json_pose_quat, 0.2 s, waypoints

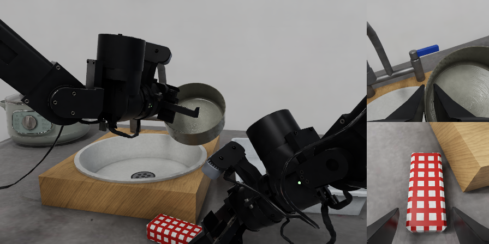R 185 -35 31, 25 71 -66, 94 -33 0, 58. L 343 49 202, 96 -23 -15, -26 -94 -21, 9. Camera -215 -75 311, 95 17 -26, 18 -98 0
{"right": {"position": [0.185, -0.035, 0.031], "rotation": [0.239, -0.743, -0.528, -0.336], "gripper": 0.058}, "left": {"position": [0.343, 0.049, 0.202], "rotation": [0.008, 0.740, -0.167, 0.652], "gripper": 0.009}}

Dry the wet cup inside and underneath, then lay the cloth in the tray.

{"right": {"position": [0.188, -0.031, 0.022], "rotation": [0.241, -0.740, -0.526, -0.343]}, "left": {"rotation": [0.008, 0.740, -0.168, 0.652], "gripper": 0.000}}
